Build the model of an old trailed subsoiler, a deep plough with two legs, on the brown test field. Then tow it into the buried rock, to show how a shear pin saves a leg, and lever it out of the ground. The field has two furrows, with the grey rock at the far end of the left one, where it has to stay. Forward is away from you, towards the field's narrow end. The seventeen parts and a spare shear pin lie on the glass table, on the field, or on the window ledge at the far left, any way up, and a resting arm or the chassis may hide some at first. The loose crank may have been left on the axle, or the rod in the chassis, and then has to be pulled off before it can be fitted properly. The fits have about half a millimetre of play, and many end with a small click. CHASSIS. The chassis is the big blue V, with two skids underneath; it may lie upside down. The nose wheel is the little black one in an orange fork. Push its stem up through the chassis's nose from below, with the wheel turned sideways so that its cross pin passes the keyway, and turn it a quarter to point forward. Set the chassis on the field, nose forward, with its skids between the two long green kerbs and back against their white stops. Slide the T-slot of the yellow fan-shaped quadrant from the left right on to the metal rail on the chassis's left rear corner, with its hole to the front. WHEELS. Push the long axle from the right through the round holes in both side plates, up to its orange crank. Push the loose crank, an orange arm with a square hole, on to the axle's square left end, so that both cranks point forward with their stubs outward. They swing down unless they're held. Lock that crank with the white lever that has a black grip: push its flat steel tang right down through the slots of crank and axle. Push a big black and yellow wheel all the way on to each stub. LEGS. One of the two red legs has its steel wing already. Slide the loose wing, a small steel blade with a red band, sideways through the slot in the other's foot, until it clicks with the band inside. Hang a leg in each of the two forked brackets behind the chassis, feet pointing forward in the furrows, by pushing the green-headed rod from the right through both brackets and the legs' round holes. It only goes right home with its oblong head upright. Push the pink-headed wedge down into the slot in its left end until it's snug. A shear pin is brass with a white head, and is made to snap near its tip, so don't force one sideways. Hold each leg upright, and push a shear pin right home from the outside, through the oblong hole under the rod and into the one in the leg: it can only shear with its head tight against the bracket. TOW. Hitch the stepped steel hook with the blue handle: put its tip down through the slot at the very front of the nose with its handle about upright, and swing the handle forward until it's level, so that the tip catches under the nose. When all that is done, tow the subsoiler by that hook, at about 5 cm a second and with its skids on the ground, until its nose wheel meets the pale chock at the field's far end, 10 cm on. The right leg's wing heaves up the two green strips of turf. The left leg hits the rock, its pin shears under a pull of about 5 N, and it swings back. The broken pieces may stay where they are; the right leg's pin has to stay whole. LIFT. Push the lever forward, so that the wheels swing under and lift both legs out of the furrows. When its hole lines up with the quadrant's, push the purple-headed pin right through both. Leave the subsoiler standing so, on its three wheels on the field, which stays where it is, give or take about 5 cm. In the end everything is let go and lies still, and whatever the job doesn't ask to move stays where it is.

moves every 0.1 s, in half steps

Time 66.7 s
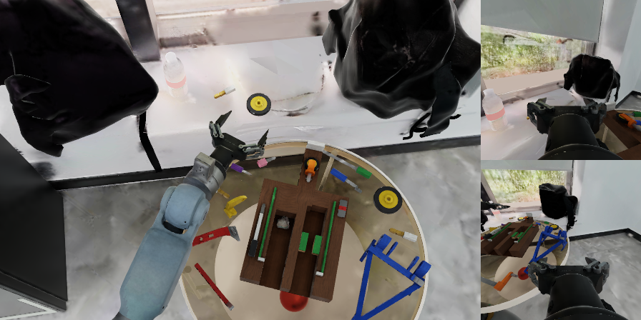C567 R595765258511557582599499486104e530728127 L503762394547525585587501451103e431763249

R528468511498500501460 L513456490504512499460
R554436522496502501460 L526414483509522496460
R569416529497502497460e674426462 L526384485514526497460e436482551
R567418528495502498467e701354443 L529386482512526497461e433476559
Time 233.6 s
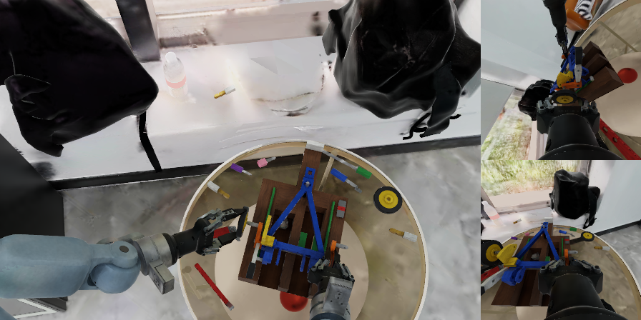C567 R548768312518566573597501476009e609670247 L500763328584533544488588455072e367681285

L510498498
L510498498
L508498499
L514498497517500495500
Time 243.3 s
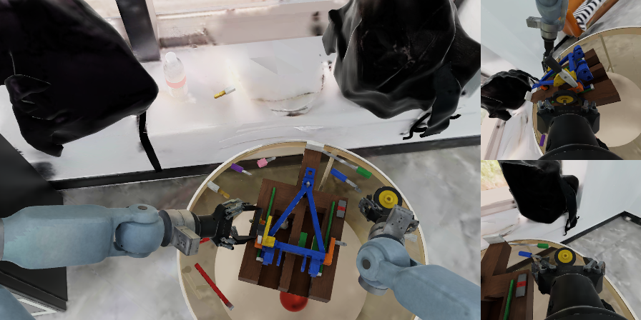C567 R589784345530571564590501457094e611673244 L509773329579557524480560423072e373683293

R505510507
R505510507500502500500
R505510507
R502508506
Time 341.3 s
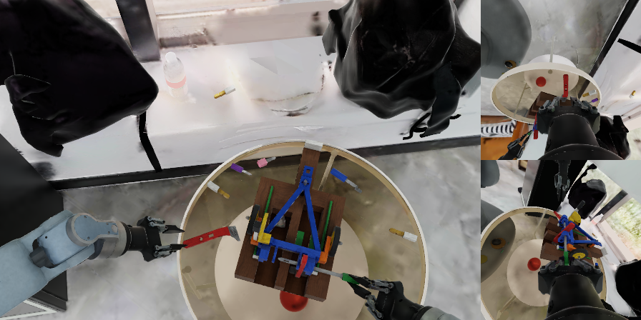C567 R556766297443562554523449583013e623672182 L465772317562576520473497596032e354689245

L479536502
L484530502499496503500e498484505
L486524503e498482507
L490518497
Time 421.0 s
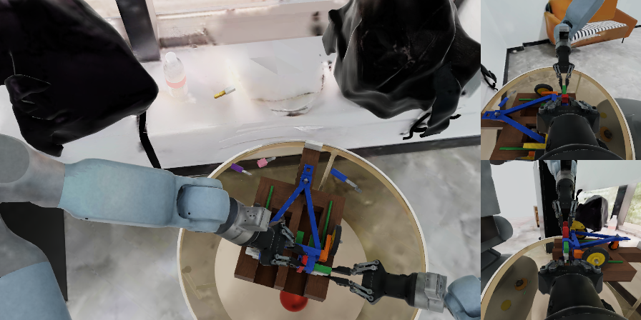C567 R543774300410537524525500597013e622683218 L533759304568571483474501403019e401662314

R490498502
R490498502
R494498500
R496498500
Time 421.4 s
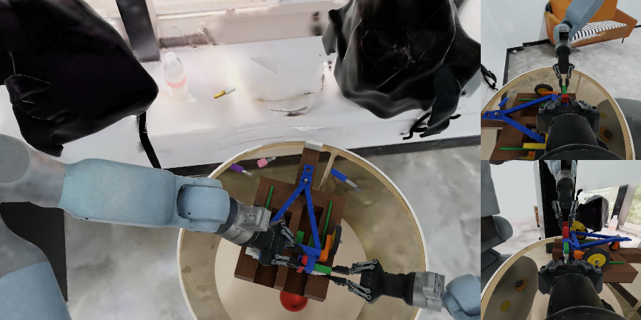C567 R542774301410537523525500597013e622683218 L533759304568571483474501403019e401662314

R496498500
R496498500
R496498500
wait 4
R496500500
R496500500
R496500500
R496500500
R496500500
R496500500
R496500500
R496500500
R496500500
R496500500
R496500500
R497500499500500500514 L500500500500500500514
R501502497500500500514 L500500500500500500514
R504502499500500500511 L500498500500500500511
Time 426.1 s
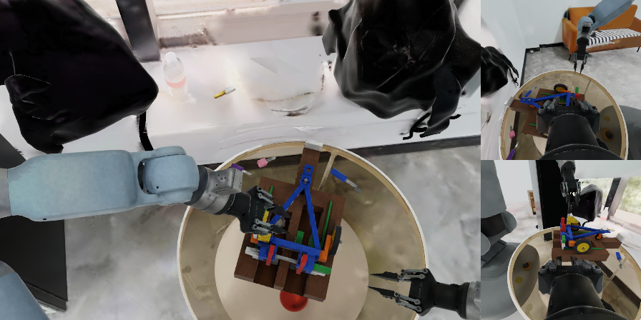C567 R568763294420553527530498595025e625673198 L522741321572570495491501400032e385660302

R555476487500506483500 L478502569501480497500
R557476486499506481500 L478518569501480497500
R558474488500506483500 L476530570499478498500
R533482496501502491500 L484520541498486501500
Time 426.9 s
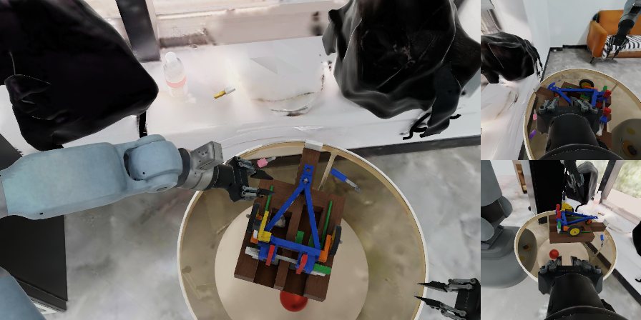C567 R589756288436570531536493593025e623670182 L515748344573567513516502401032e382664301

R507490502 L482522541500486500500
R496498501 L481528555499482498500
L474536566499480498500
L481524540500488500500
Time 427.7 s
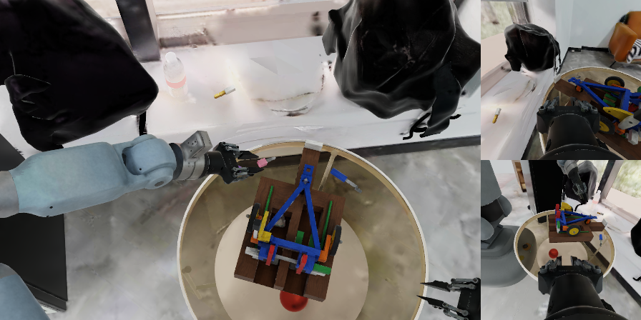C567 R590756289436570531536492593025e623670181 L508760363571565528536502407032e383670303

L486568536498488501500
L486566531498490501500
L487546522500494500500
L489536517500494500500
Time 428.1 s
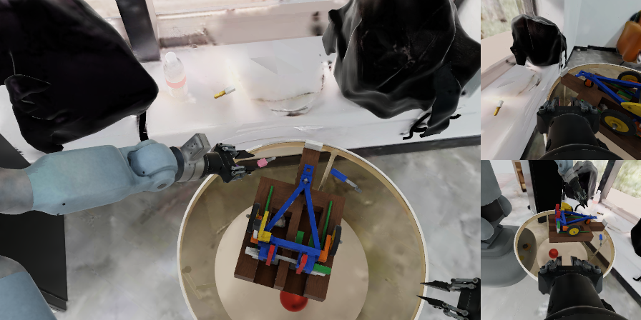C567 R590756289436570531536492593025e623670181 L507770368569565532541501409032e387674306

L492536518501494502500
L492536514499496503500
L492530514500496500500e503522503
L492524512e500522500
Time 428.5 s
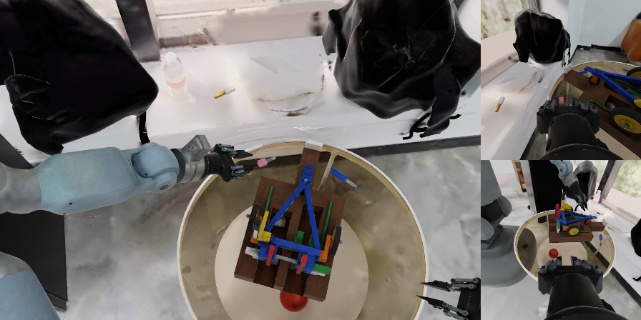C567 R590756289436570531536492593025e623670181 L506776370568565534544501410032e388676307

L493520509500496500500
L494514511
L497514508
L498514507
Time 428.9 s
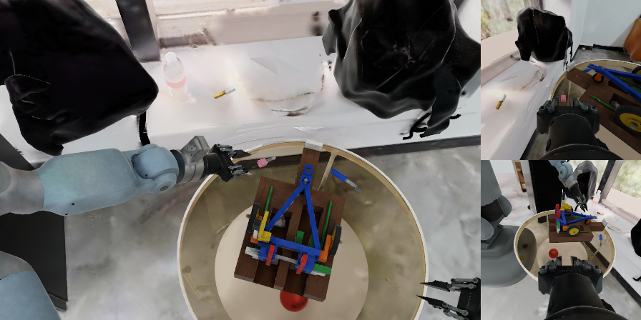C567 R590756289436570531536492593025e623670181 L505779372568565535545501411032e389678308

L496514506500498500500
L496512506
L499510503
L498506501
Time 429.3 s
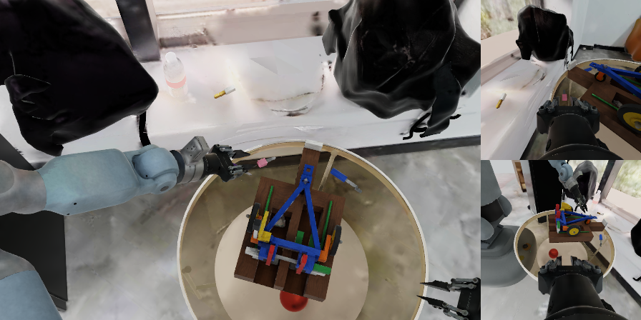C567 R590756289436570531536492593025e623670181 L505780373568564536546501411032e390679308

L498504501
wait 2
L503508501
L505512502
L507514502498498501500
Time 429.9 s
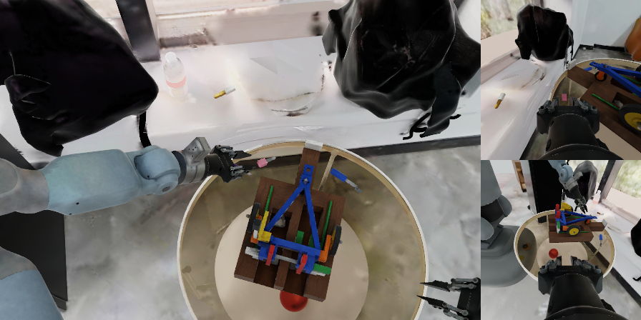C567 R590756289436570531536492593025e623670181 L505781373568565536546501411032e391679309

L506514504
L508514503
L508514503
L508514503
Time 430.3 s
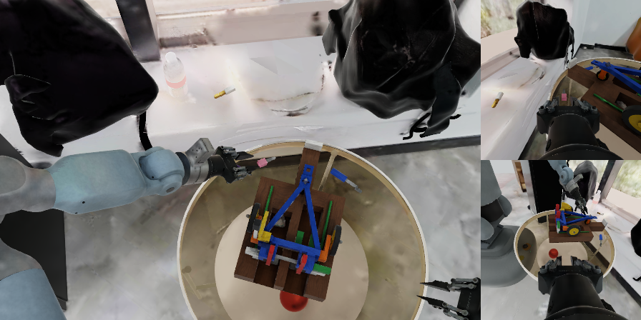C567 R590756289436570531536492593025e623670181 L507784374567565536546501411032e393681310

L508514505501498497500
L507514506
L503512501
L503508503
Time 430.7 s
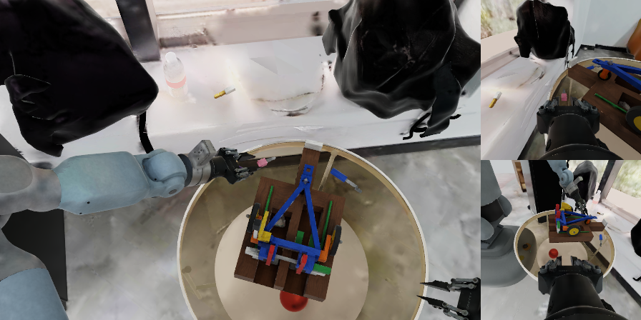C567 R590756289436570531536492593025e623670181 L508786374568564537547501412032e394682311

L506510504
L508514503
L508514505
L507514506
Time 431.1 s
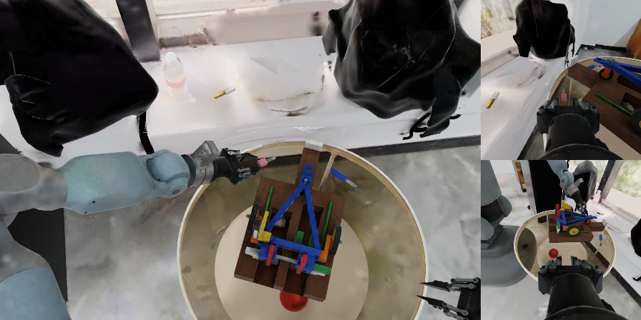C567 R590756289436570531536492593025e623670181 L510788375568564537547501412032e396684313

L507514506
L506514504
L508514503
L508514503
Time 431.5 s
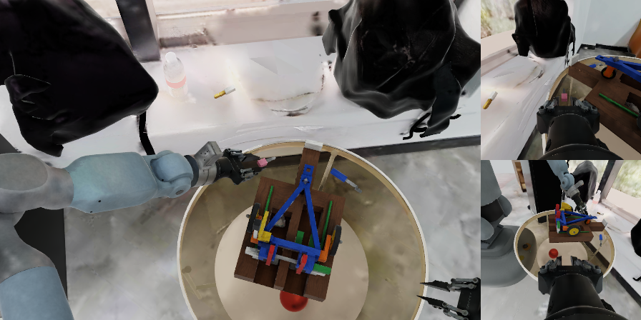C567 R590756289436570531536492593025e623670181 L511791376568564537547501412032e399685314

L505510502
L501504502
hold
hold
hold
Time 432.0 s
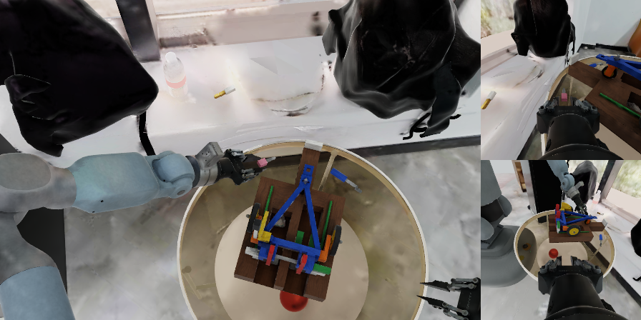C567 R590756289436570531536492593025e623670181 L512792376568564537547501412032e399685314

L501500502500500500468
L501500502500500500468
L500500500500500500479
L499500498500500500485
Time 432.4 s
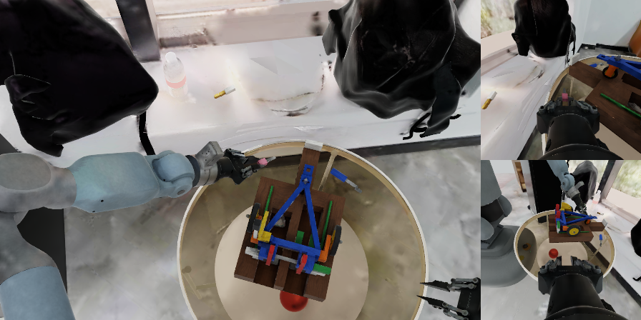C567 R590756289436570531536492593025e623670181 L512792376568564537547501412016e399686314

L501500497498500501485
L502500499498500501485
hold
L499502498
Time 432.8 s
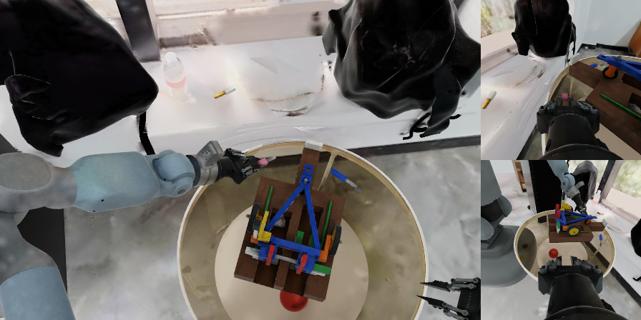C567 R590756289436570531536492593025e623670181 L512792376567564537548500412016e399685314

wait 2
L502456495502504499490
L505414490503508501490
L514388482507518502490
L524390467509528501490
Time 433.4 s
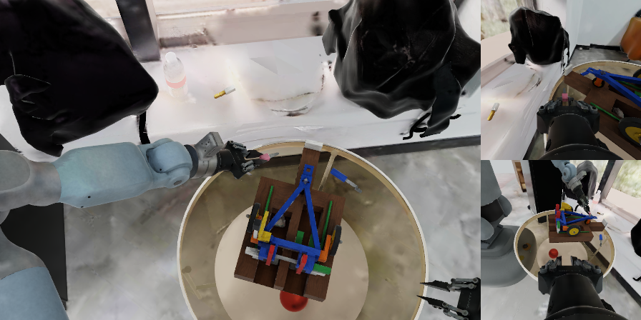C567 R590756289436570531536492593025e623670181 L513776373570564531539503408016e394678311

L523396461510532503490e466470479
L519400460510532503490e468476478
L521398460511532502490
L519402460512532504490
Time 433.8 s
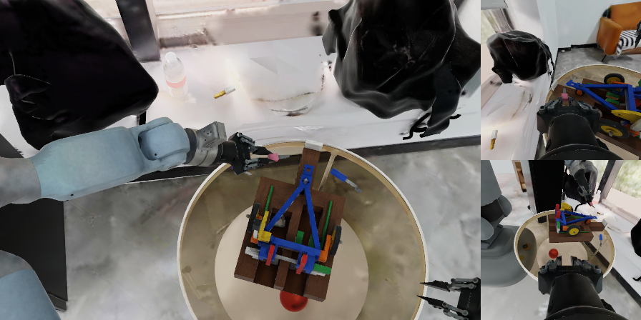C567 R590756289436570531536492593025e623670181 L517757364574565518515510402016e389671308

L516412457513532506490
L512418459514532508490
L511428457514532508490
L510434460516532507490e499482496
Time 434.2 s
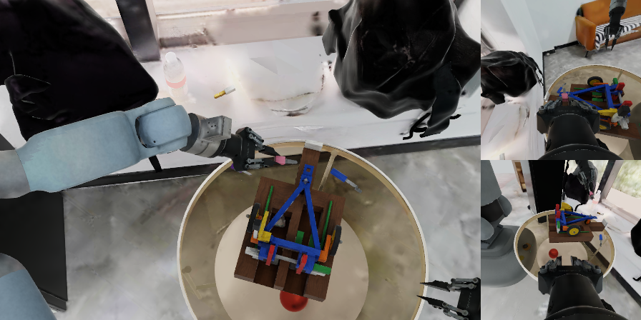C567 R590756289436570531536492593025e623670181 L520741355573568507491520402016e388664306

L509448458514532509490e502486499
L509458458514532509490
L507468458516532509490
L505476457516530509490
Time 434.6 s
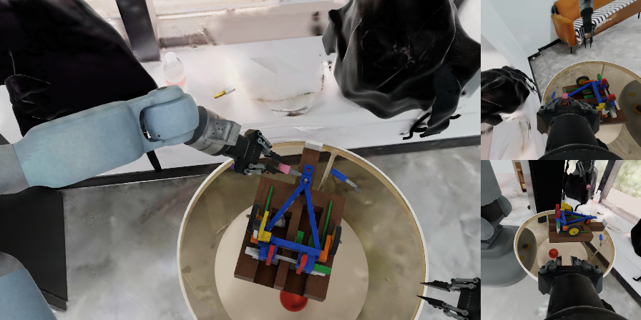C567 R590756289436571531536492593025e623670181 L521734346569573498467529410016e390661307

L501482459517530511490
L500484457518530512490
L499484460518530514490
L497484460518530514490
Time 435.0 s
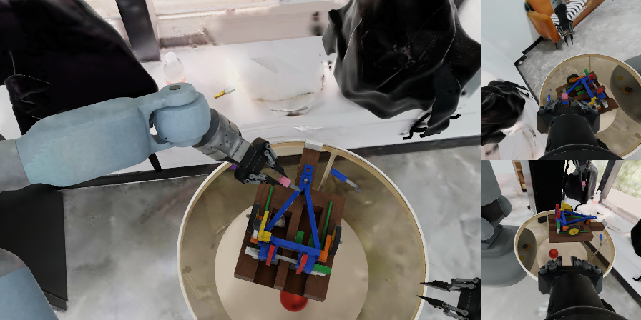C567 R590756289436571531536492593025e623670181 L520731338560579494446535424016e392656307

L496484463518528512490
L494486464520528514490e509484501
L492486464520528514490e511484500
L496482463520528514490
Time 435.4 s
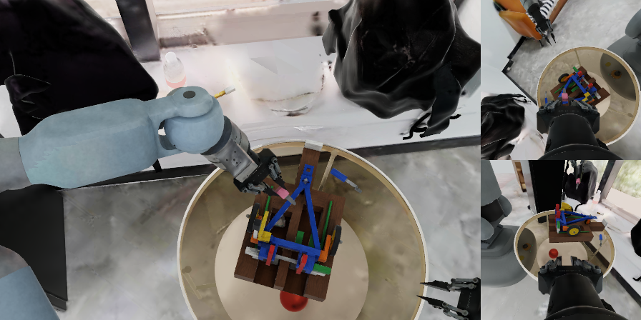C567 R590756289436571531536492593026e623670181 L519728331551586494429538441016e395651307

L493484466523526515490
L491486467523526515490
L489486468521526515490
L490486469523524515490
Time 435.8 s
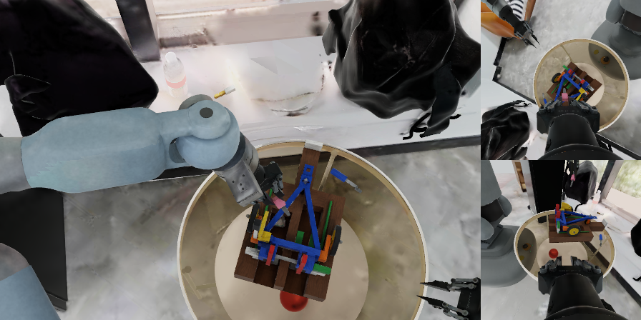C567 R590756289436571531536492593026e623670181 L517725325540591500416538462016e398645307

L489486472525524514490
L486486471524524517490
L487492473524524517490
L489496477525524516490e517480500
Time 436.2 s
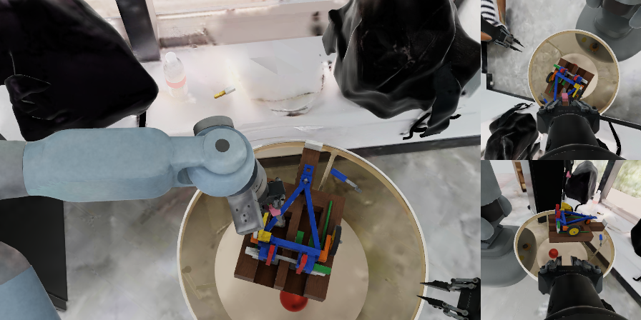C567 R590756289436571531536492593026e623670181 L514723320531595511407532483016e402639306

L486510475525522516490e520484501
L490518474525522514490
L485532474525522516490
L484540476526520518490
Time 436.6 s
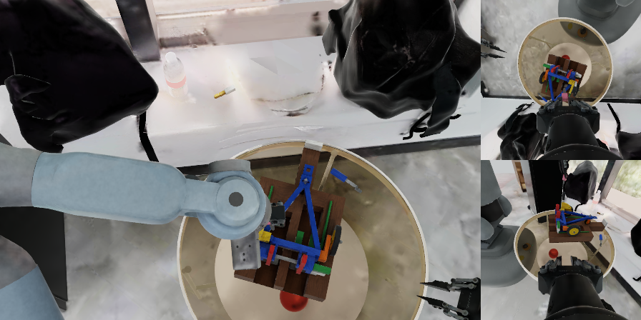C567 R590756289436571531536492593026e623670181 L511728317523594525403523502016e407635306

L483550474526520518490
L484554476526520518490
L482564477524520517490
L485564478521518515490e567498519
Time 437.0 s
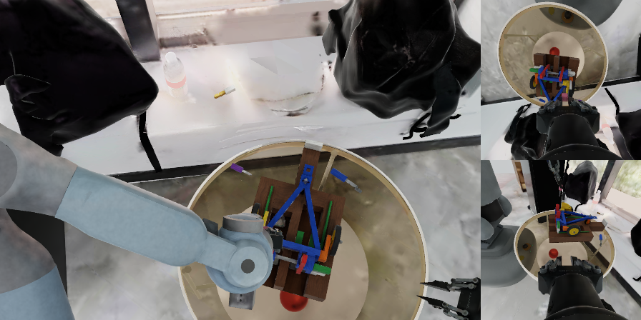C567 R590756289436571531536492593026e623670181 L509739314517590541402510519016e419631308

L484548481515512511490
L490540485509508507490
L493536492506506504490
L494534491504504505490
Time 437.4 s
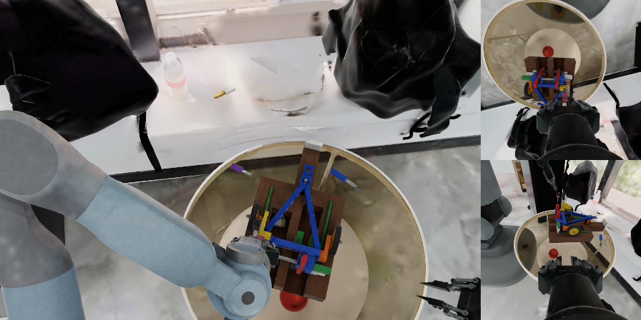C567 R590756289436571531536492593026e623670181 L508746312515587547403504524016e427631311

L495526493
L496522495503504503490
L497518497
L496518495503502503490
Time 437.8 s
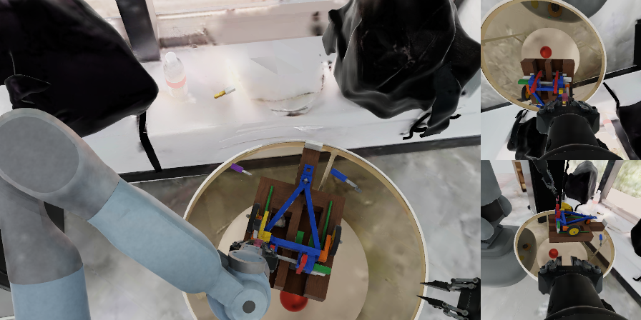C567 R590756289436571531536492593026e623670181 L507750311515586548403502525016e432633312

L497516497
L496516495501504502490e509520512
L497512497e503520512
L498508494
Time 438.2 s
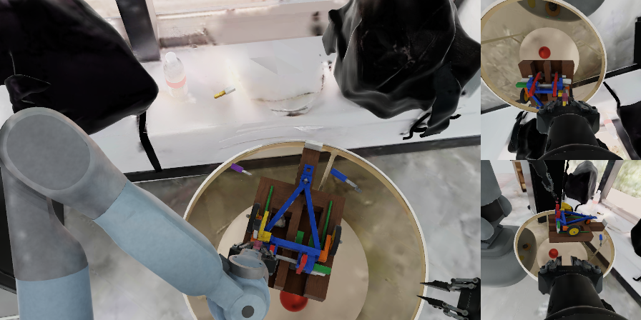C567 R590756289436571531536492593026e623670181 L507753311514586549404501527016e434635313

hold
hold
hold
L500500500503500501490
L501500502504502500490
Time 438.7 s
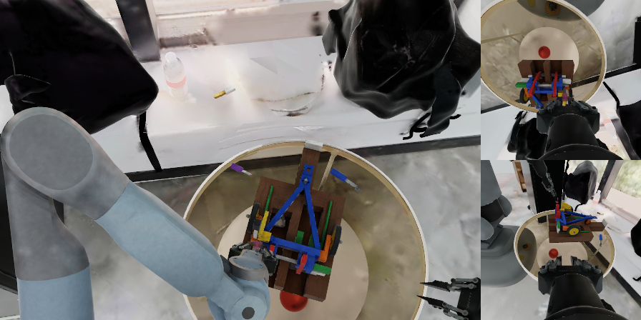C567 R590756289436571531536492593026e623670181 L507753311514586550404500527016e435635313

L502506499
L499512498
L499514498
L498512501e500522511
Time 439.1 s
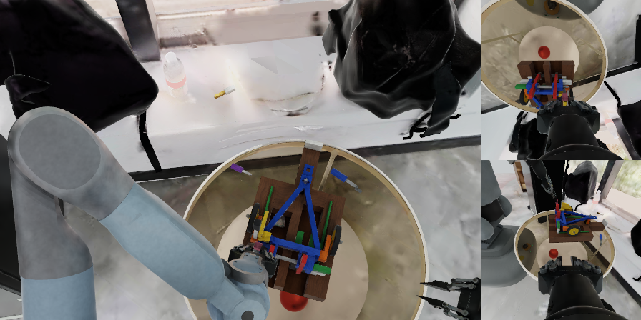C567 R590756289436571531536492593026e623670181 L507755311515585550404500528016e436636314

L498510501e498524511
L499510498
L501508502
L500510500
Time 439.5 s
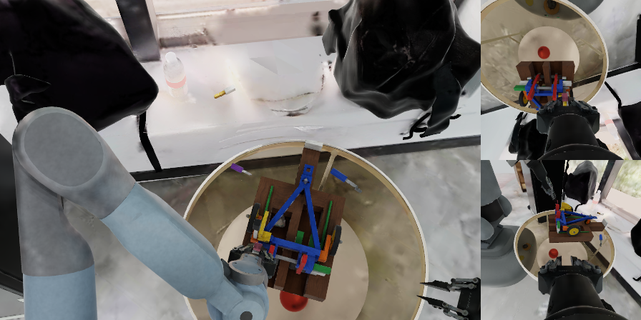C567 R590756289436571531536492593026e623670181 L507757311515585550404500528016e436639316

L500512500
L500514500e503524512
L498514501e498526511
L500512500
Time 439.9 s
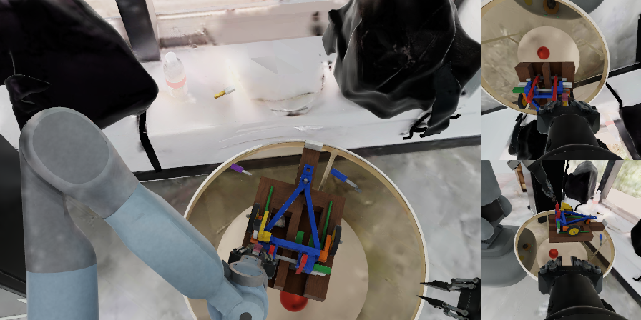C567 R590756289436571531536492593026e623670181 L507759311515585550404500528016e437642317

L500510500
L498508501
L498506501
L500506500e498516507
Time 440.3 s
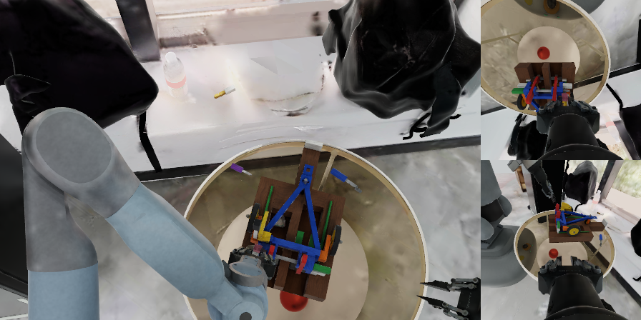C567 R590756289436571531536492593026e623670181 L507760311515585550404500528016e437643318

L500506500e497520508
L500504500
L500500500
hold
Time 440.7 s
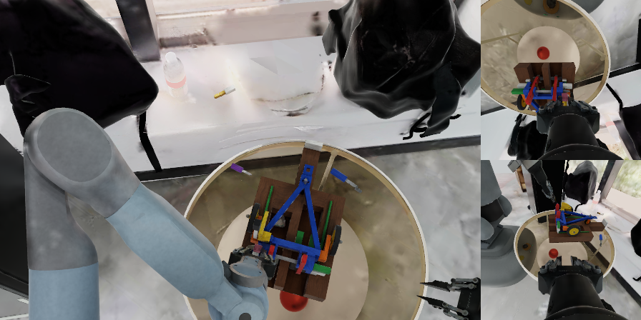C567 R590756289436571531536492593026e623670181 L507760311515585551404500528016e436645318

hold
hold
L500500500500500500515
L500500500500500500515
L500500500500500500513
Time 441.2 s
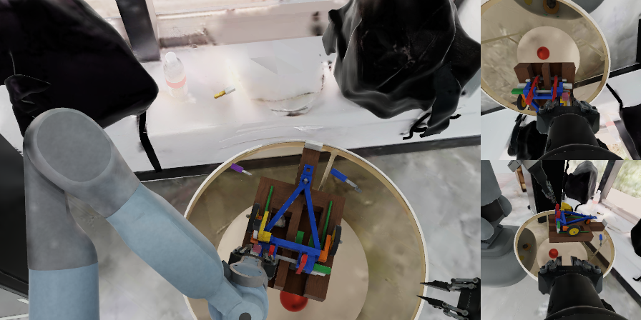C567 R590756289436571531536492593026e623670181 L507760311515585551404500528028e436645318

L500500500500500500505
hold
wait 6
R493510526500504500500 L499476492
R487520554498508501500 L497450482499498498500
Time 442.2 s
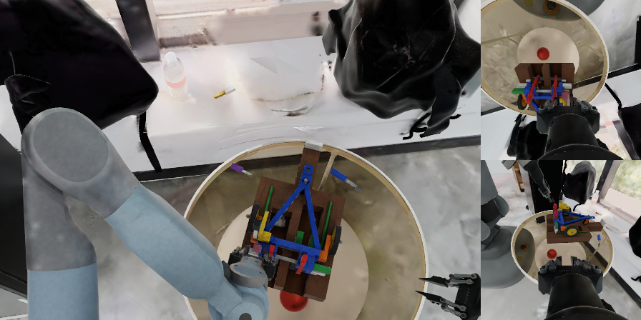C567 R589757293437570532538492592026e624670184 L507758309514585550404500527031e435644318

R483524560496506500500 L501438480499498496500
R487526559496508500500 L516450496494492496500
R487526561497510499500 L530462516489486494500
R488526558497508499500 L536466527489482494500
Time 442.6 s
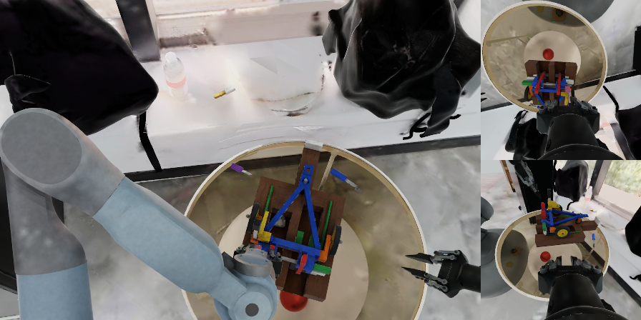C567 R585761305439571534543494590026e624668198 L510749309513588546402504520031e431641316

R487524561496508501500 L534468527489482494500e493484492
R489526565496508500500 L536470527488482492500e496480491
R490526562497508499500 L534468532491482493500
R488524563497508499500 L535470529489484494500
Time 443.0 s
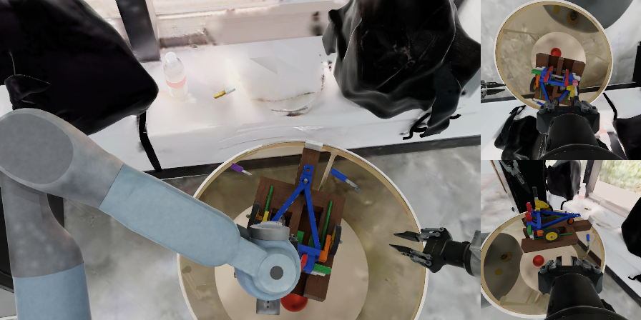C567 R582766319441572536548496588026e623669211 L516743313512592539401509507031e430639315

R488526563497510499500 L534470527489482494500
R488522563497508499500 L532472528489482494500e504488494
R489524560497508499500 L534472527488482492500e506484493
R489524566497510499500 L534468532489482494500
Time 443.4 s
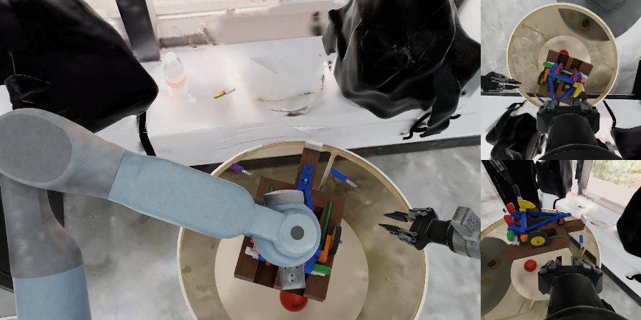C567 R578771332443573538553497585026e621671223 L523738318511594531401514494031e430638315

R487526561498508501500 L532470528489484494500
R488524563498508501500 L534470526489484494500
R492526563497510499500 L531474524487482494500e516488496
R492522561497508499500 L531476524489484494500e519482493
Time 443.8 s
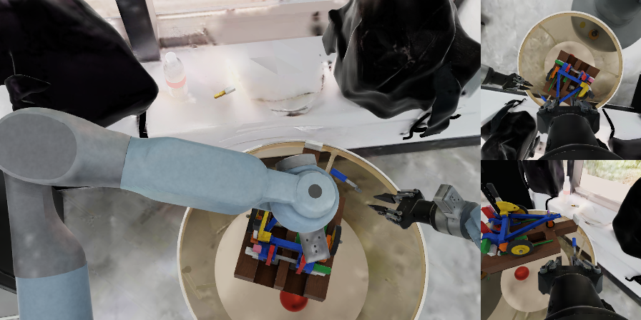C567 R575775344445574540558499582026e617675234 L529732322512597523403517480031e432637315

R497514537497506499500 L520482522497490497500
R501512530 L515486516495492498500
R499512530500506500500 L515488511493492498500
R495512530 L517486515495492498500e510488494
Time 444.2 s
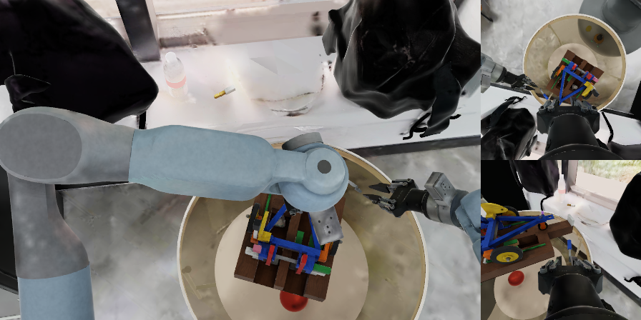C567 R573778351447574541560499580026e613677241 L532729325513597520405518474031e434636314

R496510523498504501500 L514490509497494497500e512482491
R499508520 L509490512499494498500
R500506515 L506492509497496499500
R501506513500502500500 L505494507
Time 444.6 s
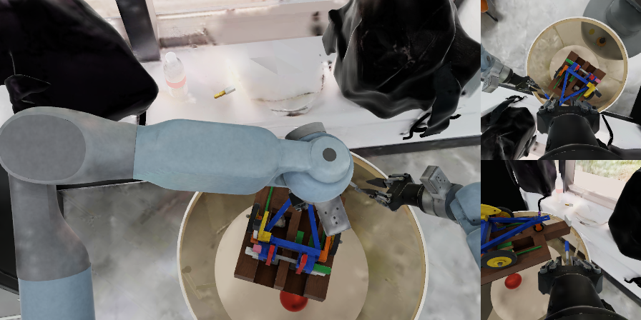C567 R573779355447574541561500579026e611678244 L534727326514597518406519470031e436634313

R501506513 L507494506497496499500
R499506513500504500500 L506496504e510486492
R499504513 L506496504498496501500e511482489
R499504509 L502496506
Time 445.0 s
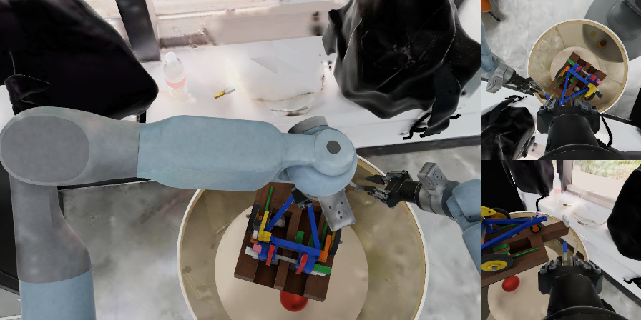C567 R572780357448574542562500578026e610679246 L536727327514598517407518468031e437632312

R501502504 L501498504
hold
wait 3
R499506503
R497510503
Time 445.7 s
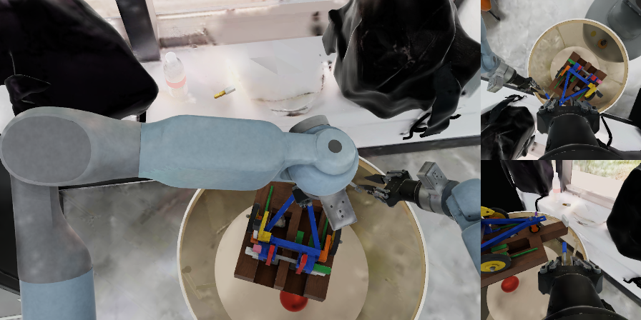C567 R572781357448574542563500578026e610680246 L536726327513598517407518468031e437632312

R494512502
R495512504
R495512504
R495512504
